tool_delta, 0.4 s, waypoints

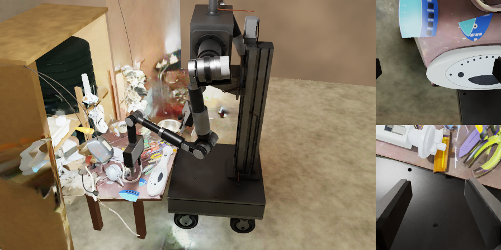R -39 1150 1634, -39 92 -5, -13 0 99, 37. L -264 1152 1288, 0 100 0, 26 0 97, 82. Base. Camera 1319, 0 56 83, 100 0 0

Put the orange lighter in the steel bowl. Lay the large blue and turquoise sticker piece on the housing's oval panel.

R479503622495499508501 L547466621501500508500
